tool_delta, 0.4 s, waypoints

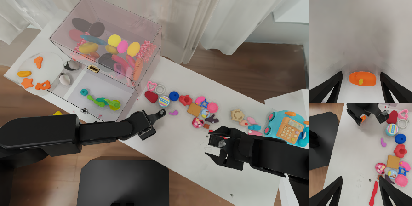R 185 480 -15, -48 87 13, 27 0 96, 60. L -39 670 59, 5 100 3, 49 0 -87, 63. Camera 686, 1 97 24, 100 -1 0

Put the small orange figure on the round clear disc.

R499500499499501500501 L500500502500499502501
